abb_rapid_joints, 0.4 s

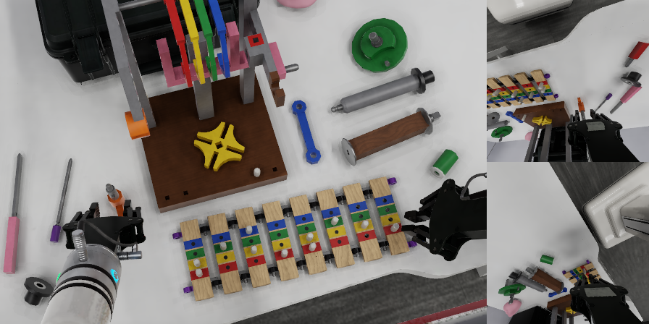R joints -1 88 -132 -92 58 37 142, 243 -183 56, 27 42 -87, -85 53 0, 13. L joints -5 -109 136 87 14 -41 128, 355 166 54, 63 -12 -77, 19 98 0, 35. Camera 110 69 822, 32 -9 -94, -27 -96 0
T_ROB_R: MoveAbsJ [-1.2,88.4,-131.6,-92.1,57.9,36.9,141.8], vmax, fine, tool0;
T_ROB_R: g_MoveTo 12.6;
T_ROB_L: MoveAbsJ [-4.6,-108.7,136.5,86.9,14.3,-40.6,127.5], vmax, fine, tool0;
T_ROB_L: g_MoveTo 35.5;

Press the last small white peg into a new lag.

T_ROB_R: MoveAbsJ [-1.8,87.3,-131.3,-93.3,57.9,37.3,142.0], vmax, fine, tool0;
T_ROB_R: g_MoveTo 13.2;
T_ROB_L: g_MoveTo 36.0;
